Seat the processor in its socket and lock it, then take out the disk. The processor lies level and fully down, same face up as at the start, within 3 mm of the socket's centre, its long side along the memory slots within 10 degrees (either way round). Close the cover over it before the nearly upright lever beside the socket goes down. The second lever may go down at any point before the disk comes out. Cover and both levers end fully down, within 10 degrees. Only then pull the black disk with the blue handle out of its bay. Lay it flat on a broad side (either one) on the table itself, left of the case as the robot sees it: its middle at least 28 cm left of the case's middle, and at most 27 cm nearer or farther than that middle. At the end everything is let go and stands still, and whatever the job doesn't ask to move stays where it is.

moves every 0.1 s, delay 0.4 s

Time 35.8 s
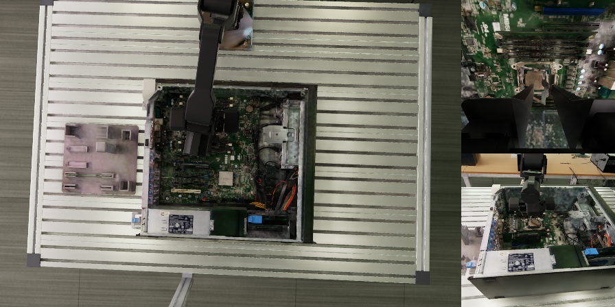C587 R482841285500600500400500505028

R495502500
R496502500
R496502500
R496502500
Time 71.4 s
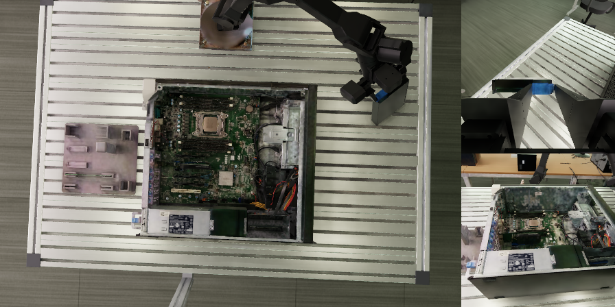C587 R601819300541573446420500440034

R500500500500500500500
R500500500
R504491493
R505491493
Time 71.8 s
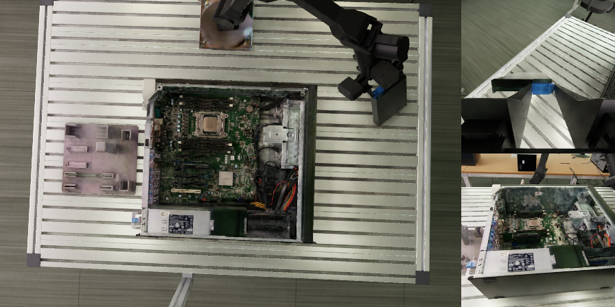C587 R599822303541574446420500439034

R502496498
R500500502
R499501502500500500500
hold
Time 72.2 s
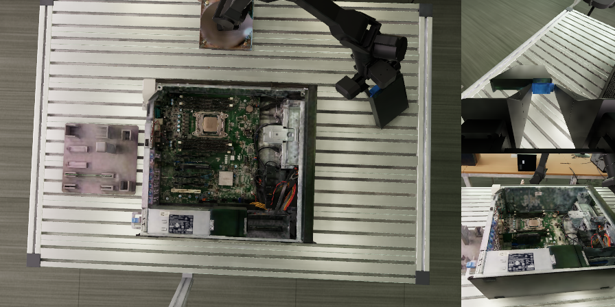C587 R598824304539576448420499439034

R501498501
hold
R501498501
hold
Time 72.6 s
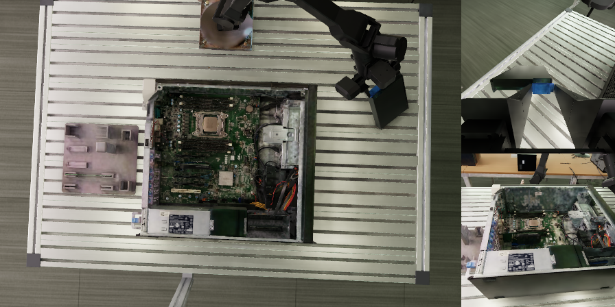C587 R598824304539576447420499440034

hold
R497502504
R494507508501500500500
R493508511502500500500
R495505507
R495508507
R494509509
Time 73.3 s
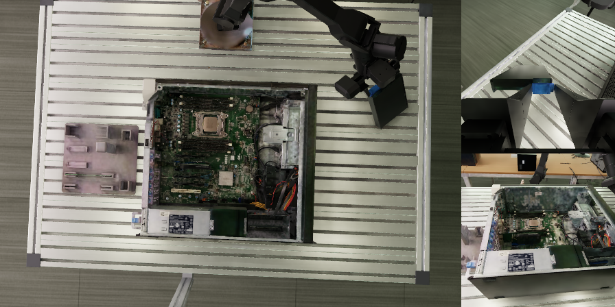C587 R598824305539576447420499440034

R493511510
R494510506
R495511505
R496514506
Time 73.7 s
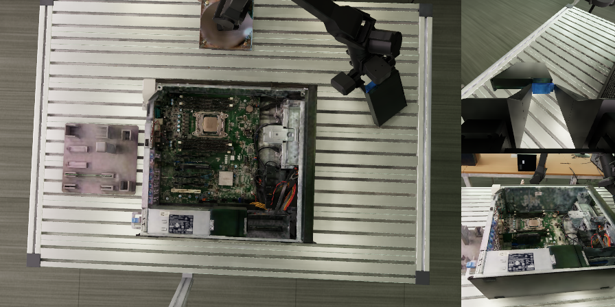C587 R596826308539576448420500440034

R495516507
R496514506500499500500
R496513505
R496514504499500499500
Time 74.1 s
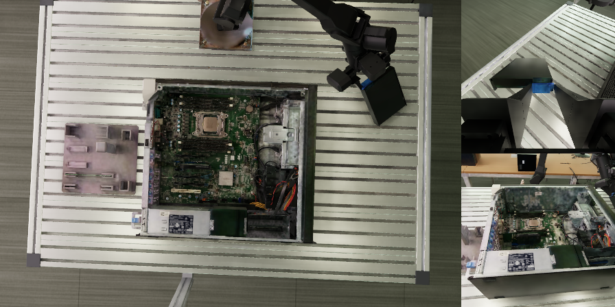C587 R594829311539576448420500440034

R496516504
R497516504
R498510503
R498510503
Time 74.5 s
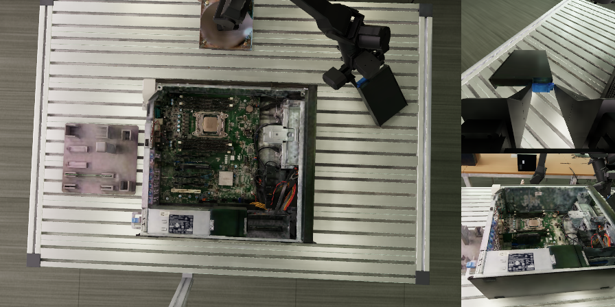C587 R592834313540576448421500439034

R498511503
R497512503
R497512503499500500500
R497511502
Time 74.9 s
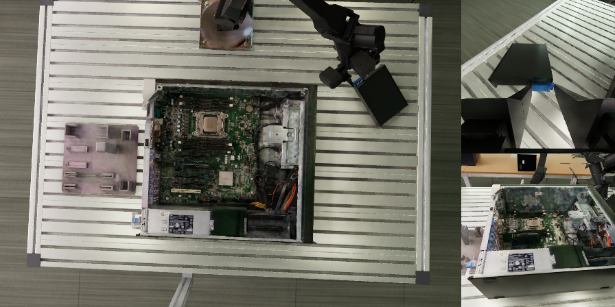C587 R591839314540575447421500439034

R498510502
R499508501
R499509502
R499508502
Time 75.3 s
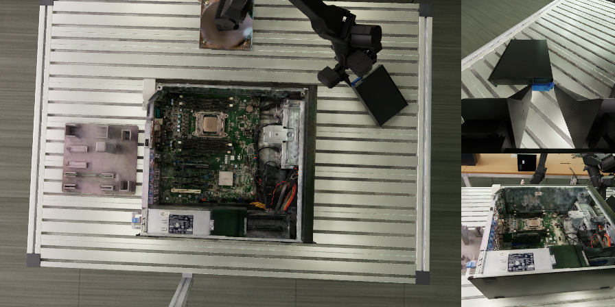C587 R590843315541574446421500439034

R498508501
R498507501
R499506501
R499505501
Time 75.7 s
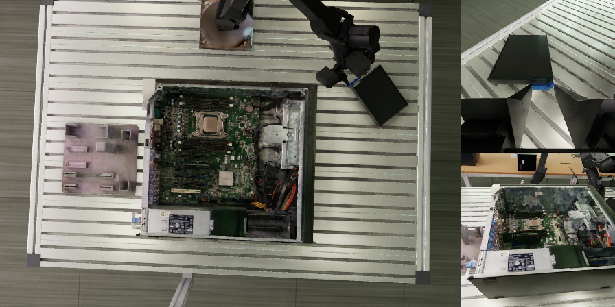C587 R590846315541574446421500439034

R499505501
R499505501
R499505500
R499507501
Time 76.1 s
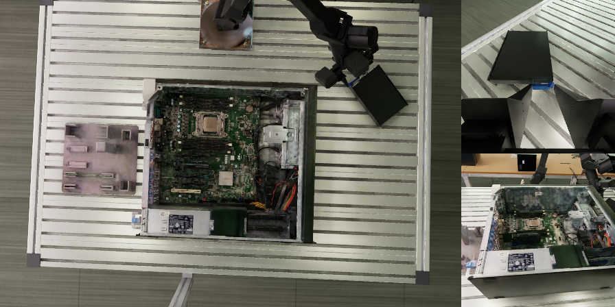C587 R590848316541574446421500439034

R499507501
R499506501
R498507501
R499505501
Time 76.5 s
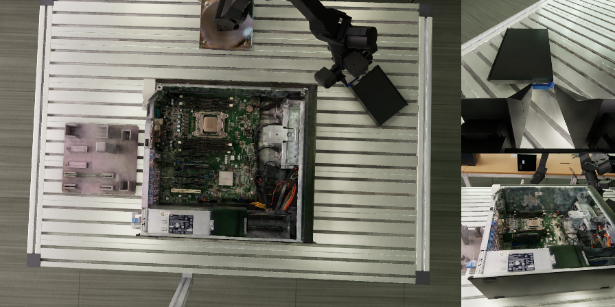C587 R590850316541574446421500439034

R499503500
R498502501
hold
R499502500
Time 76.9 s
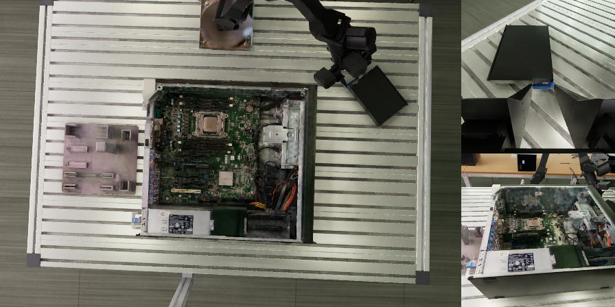C587 R589851316541574446421500439034

hold
hold
hold
hold
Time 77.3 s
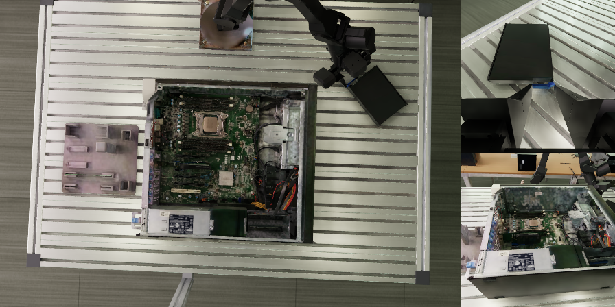C587 R589852316541574447421500439034

R500500500500500500532
R500500500501500500532
R500500500500500500521
hold
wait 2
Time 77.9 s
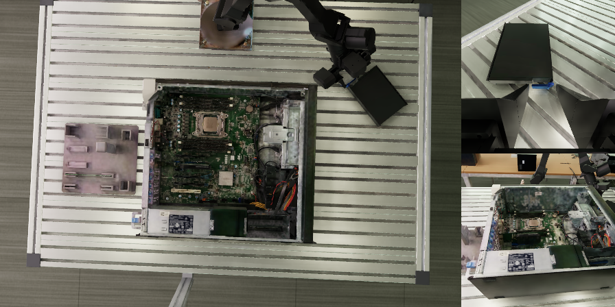C587 R589852316540574447421499439055

hold
hold
hold
hold
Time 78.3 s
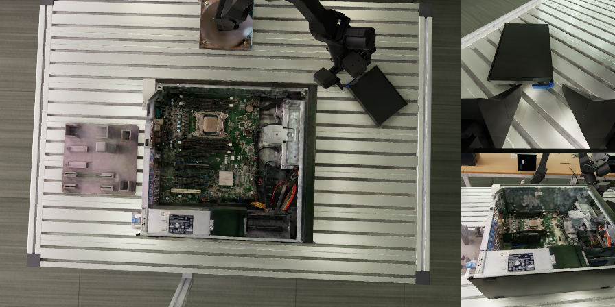C587 R589852316540574447421500439066

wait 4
R500494500
R502478502
R502459503
R498446505
R494443507
R490450508
R491467506
R496486502
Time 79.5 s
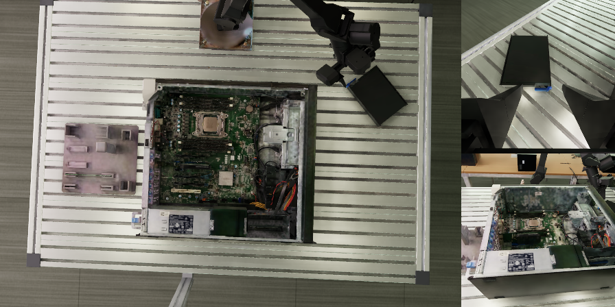C587 R590841317540574447421499439066

R500497500
hold
hold
hold
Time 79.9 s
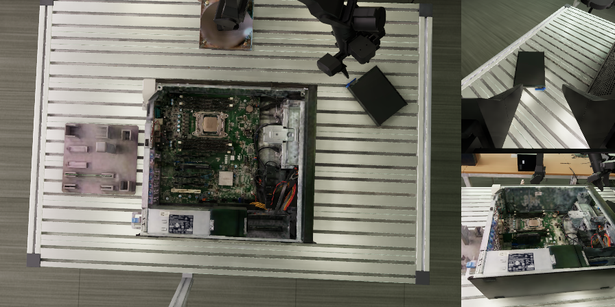C587 R587825320540574447421499439066

hold
hold
hold
hold
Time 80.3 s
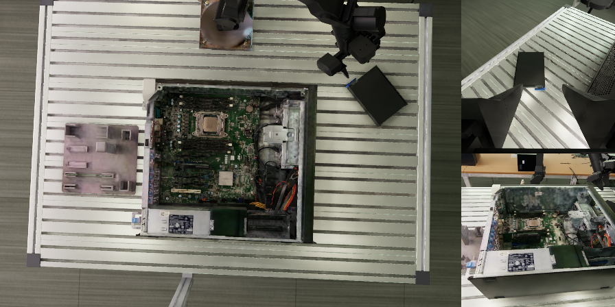C587 R587824319540574446421499439066

hold
hold
hold
hold
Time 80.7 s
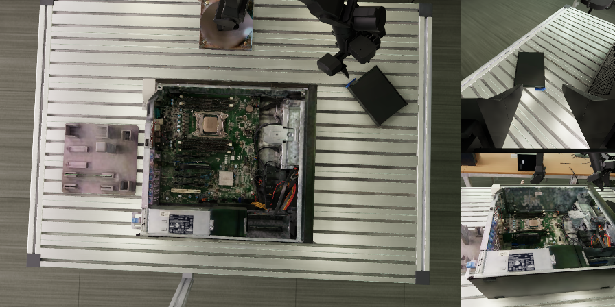C587 R587824319541574446421499439066

hold
hold
hold
hold
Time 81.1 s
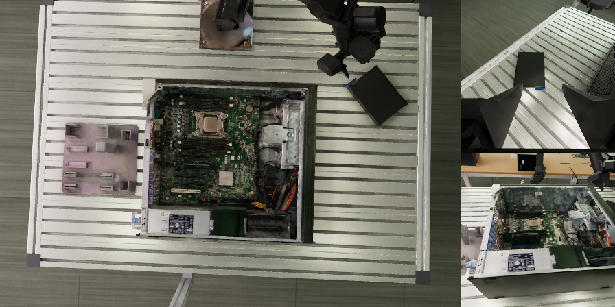C587 R587824319540574446421499439066

done
